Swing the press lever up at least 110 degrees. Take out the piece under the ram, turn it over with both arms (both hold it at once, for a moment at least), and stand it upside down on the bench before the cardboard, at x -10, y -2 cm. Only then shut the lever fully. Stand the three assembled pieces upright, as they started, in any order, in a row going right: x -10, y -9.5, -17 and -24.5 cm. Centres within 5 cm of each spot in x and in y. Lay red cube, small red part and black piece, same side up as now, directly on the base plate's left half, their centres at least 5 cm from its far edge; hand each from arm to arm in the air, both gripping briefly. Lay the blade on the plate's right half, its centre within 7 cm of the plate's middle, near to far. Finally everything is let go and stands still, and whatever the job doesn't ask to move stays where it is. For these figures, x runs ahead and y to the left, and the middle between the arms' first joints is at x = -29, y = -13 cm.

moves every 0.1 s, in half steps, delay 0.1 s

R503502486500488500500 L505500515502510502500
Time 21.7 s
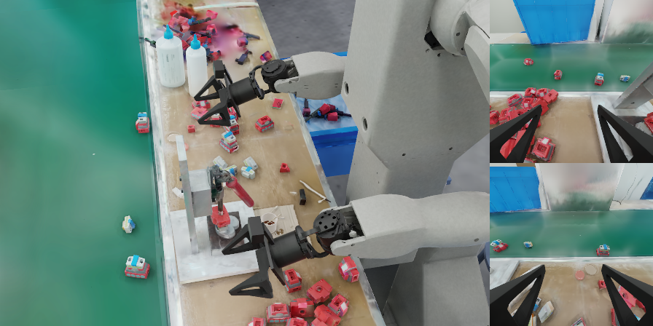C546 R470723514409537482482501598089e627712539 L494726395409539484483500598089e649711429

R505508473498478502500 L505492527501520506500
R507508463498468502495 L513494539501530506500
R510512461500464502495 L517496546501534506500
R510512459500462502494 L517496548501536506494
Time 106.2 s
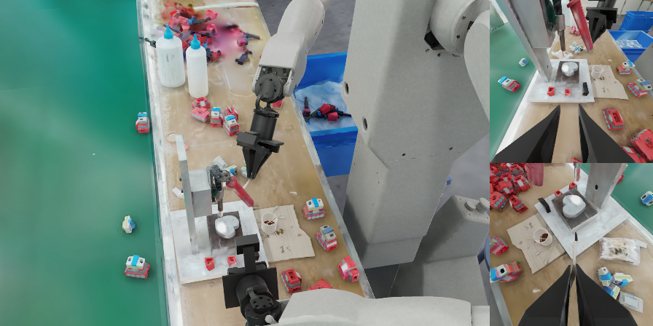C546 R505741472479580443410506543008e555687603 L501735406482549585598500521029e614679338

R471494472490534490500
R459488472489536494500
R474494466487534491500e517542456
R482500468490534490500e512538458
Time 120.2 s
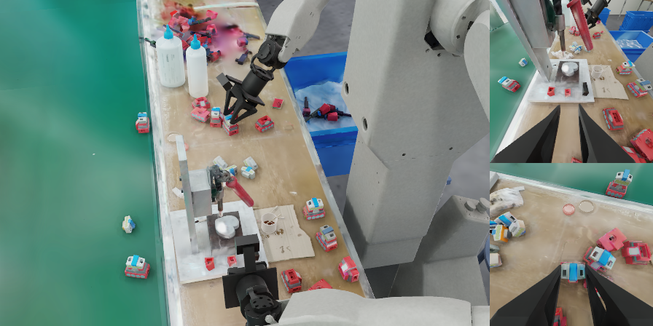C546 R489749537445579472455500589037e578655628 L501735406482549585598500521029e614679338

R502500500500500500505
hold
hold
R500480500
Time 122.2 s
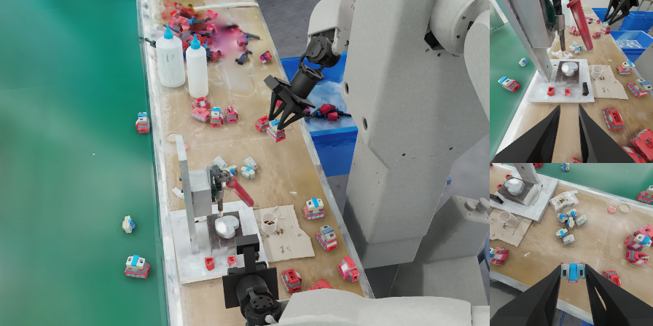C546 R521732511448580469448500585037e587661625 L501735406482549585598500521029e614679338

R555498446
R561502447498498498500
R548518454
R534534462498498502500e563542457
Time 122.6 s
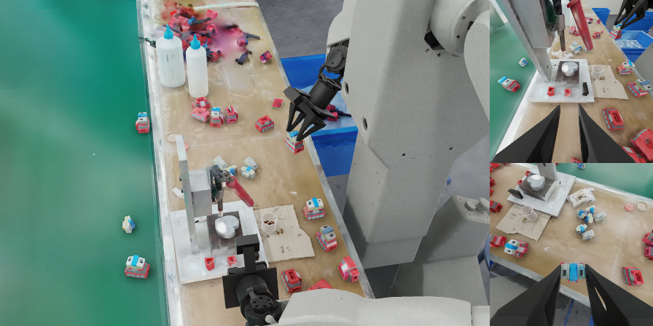C546 R533732500449579467446500584037e599672618 L501735406482549585598500521029e614679338

R526540470e561538457
R517544485
R511542494
R497534504
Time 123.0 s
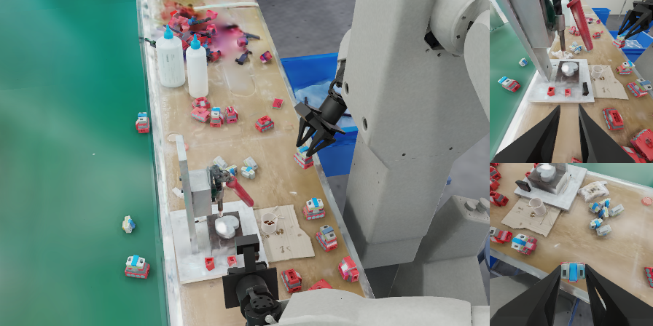C546 R538740495450579465445502583037e608678611 L501735406482549585598500521029e614679338

R493524505e519508487
R494518501e519508485
R496516499
R502516500
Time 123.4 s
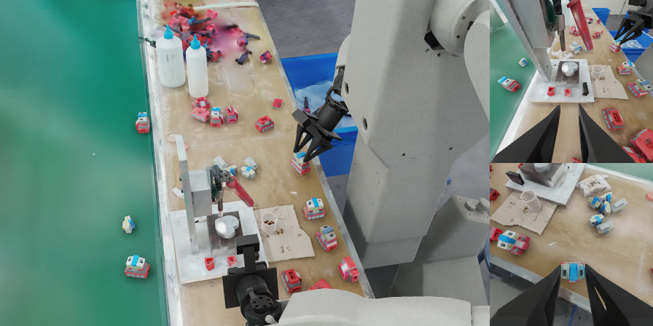C546 R536745496448578466445500584037e610680610 L501735406482549585598500521029e614679338

R500516502
R498514500
R498514500
R498508500500500500516
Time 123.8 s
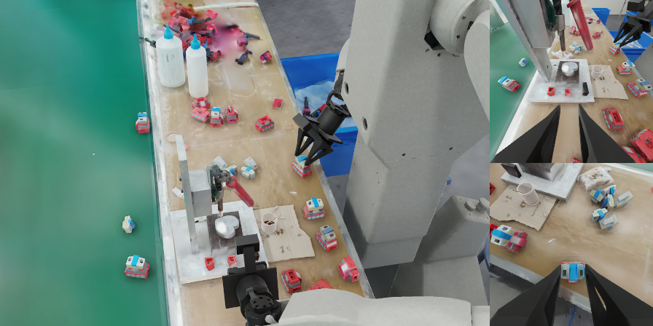C546 R538748496449579466445500583037e610680609 L501735406482549585598500521029e614679338

R496500499500500500516
R496500499500500500511
R496498499
R496498499
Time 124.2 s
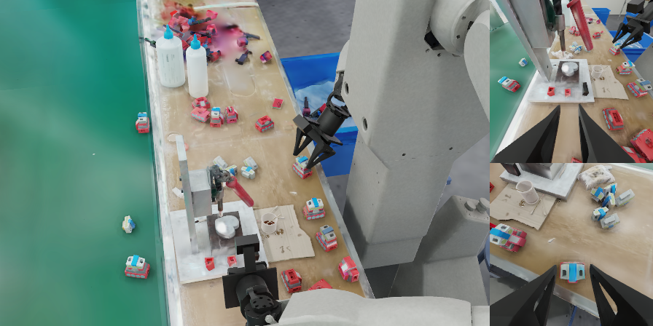C546 R538749496449579466445500584052e610680609 L501735406482549585598500521029e614679338

R496500499
R496500499
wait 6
R505480505
R513462509
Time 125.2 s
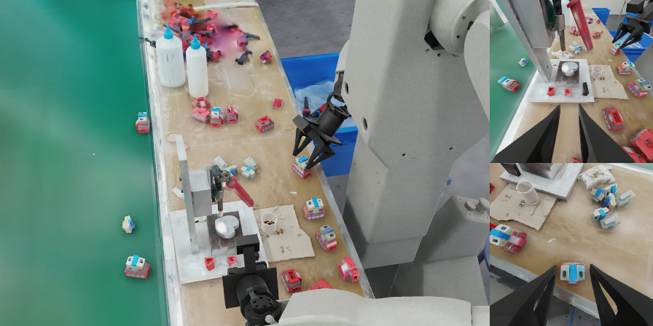C546 R537748495449579466445501583052e610680609 L501735406482549585598500521029e614679338

R495454527500508500500
R479464547500514498500
R472474548502514500500
R469484543500514500500
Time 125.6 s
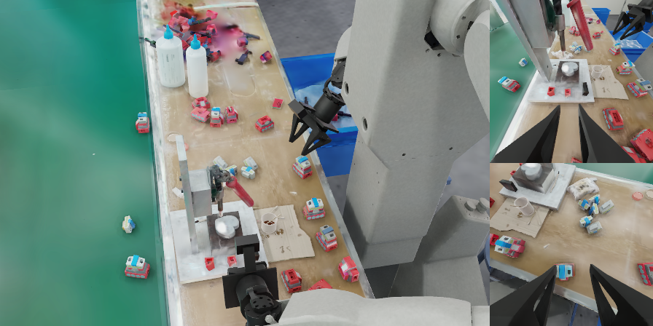C546 R533740501446578469451500587052e611676612 L501735406482549585598500521029e614679338

R461490543498518498500e514492501
R450492547500520500500e520500494
R452492548500522500500
R459496545498520498500
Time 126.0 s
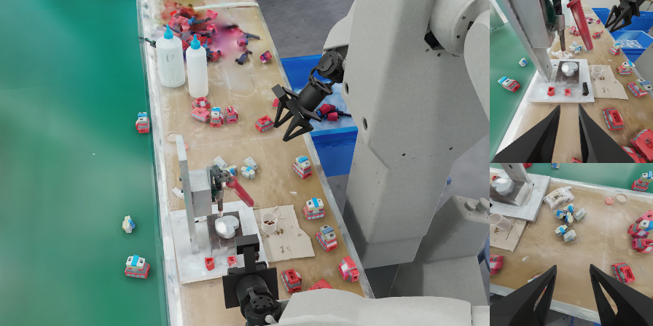C546 R523737511442578476462500593052e612675612 L501735406482549585598500521029e614679338

R456496546500520498500
R447494551502520500500e523520476
R448494545500520500500e529528467
R453496544498522498500
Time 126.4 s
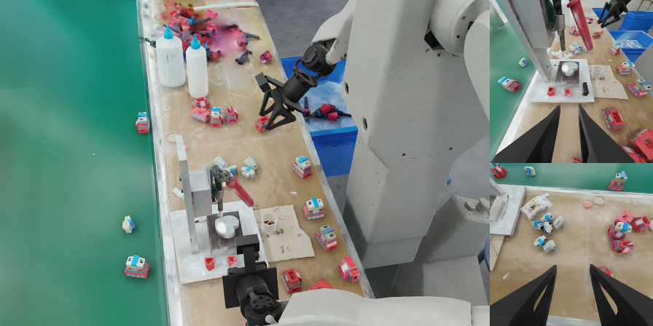C546 R512736520439578485475500597052e614677610 L501735406482549585598500521029e614679338

R455498544498520498500
R448492547500520500500
R441488550502522502500e513544454
R444490544498520500500e515552444
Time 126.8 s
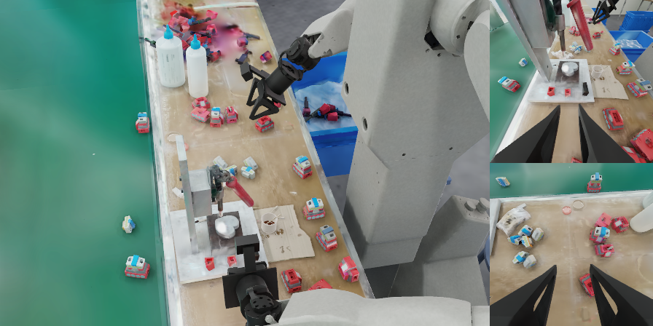C546 R503735530439579494489500599052e616683604 L501735406482549585598500521029e614679338

R447494543496522499500
R444492544498522502500
R464492526500512502500
R470506519500508502500
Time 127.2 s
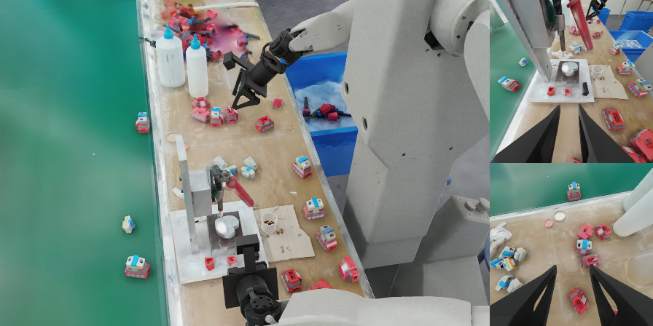C546 R492734539439579502503501600052e617691596 L501735406482549585598500521029e614679338

R472522519500508500500e488524477
R471526521500508498500e489526473
R473516513500506500500
R478510510500506502500
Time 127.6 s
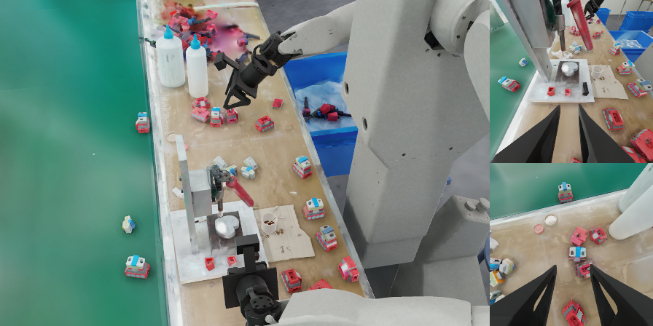C546 R487738543440580505508500600052e614695592 L501735406482549585598500521029e614679338

R484506507
R491508504
R494510501
R491512502
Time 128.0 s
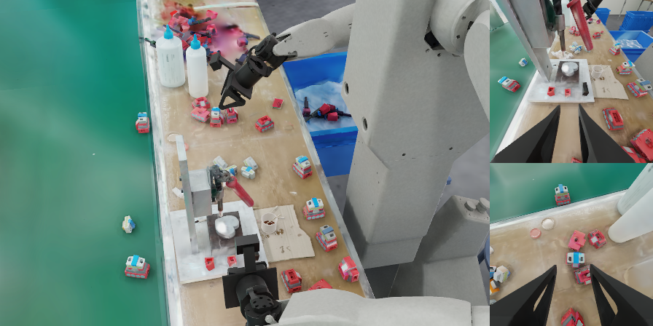C546 R484739544439579506510500599052e613697591 L501735406482549585598500521029e614679338

R492514500
R493512503
R494510501e500508488
R496506501e502508488
